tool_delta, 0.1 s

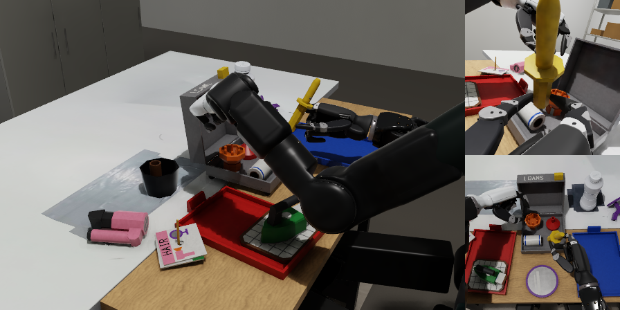R 135 448 977, -92 4 -39, -39 -19 90, 18, tips 21 72 204, 16 113 201, 3 68 134, -20 76 137, -43 84 138. L 25 418 941, 54 64 55, -64 -11 76, 39, tips 6 85 185, 9 144 182, 20 97 133, 42 104 129, 65 111 125. Camera 578, 0 48 88, 100 -1 0

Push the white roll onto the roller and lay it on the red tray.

R499497501500500500490t500499500i500500500 L486486517506481504505t500500500i500499500
